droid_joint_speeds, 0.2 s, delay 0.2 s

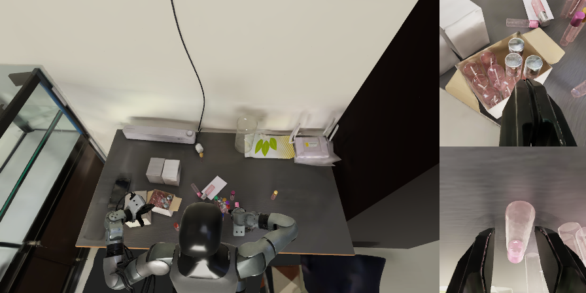R joints -66 -59 86 -22 -64 -4 60, 254 -115 14, 43 1 -90, -4 100 -1, 32. L joints 15 55 42 -15 -30 28 -72, 214 258 132, 56 -62 -55, -74 -67 0, 0. Camera -114 -42 1103, 56 3 -83, 7 -100 1

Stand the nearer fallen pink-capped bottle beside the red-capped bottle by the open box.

[0.00, 0.00, 0.00, 0.00, 0.00, 0.00, 0.00, 0.90, 0.00, 0.00, 0.00, 0.00, 0.00, 0.00, 0.00, 0.54]
